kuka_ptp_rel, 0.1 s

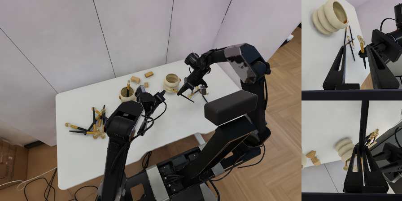R joints 14 127 -84 41 43 149, 342 -129 156, -9 68 -73, -72 46 52, 7. L joints -42 127 -41 -73 -10 -58, 357 -28 186, 59 -77 -24, -27 -47 84, 35. Camera -44 193 802, 51 -21 -83, -37 -93 0

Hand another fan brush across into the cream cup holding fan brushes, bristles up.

R: PTP_REL {A1 0.27, A2 -0.25, A3 0.26, A4 -0.53, A5 0.75, A6 1.19}
R: GRIP(0.0)
L: PTP_REL {A1 -0.53, A2 0.11, A3 -0.02, A4 -0.22, A5 0.15, A6 -1.13}
L: GRIP(36.2)
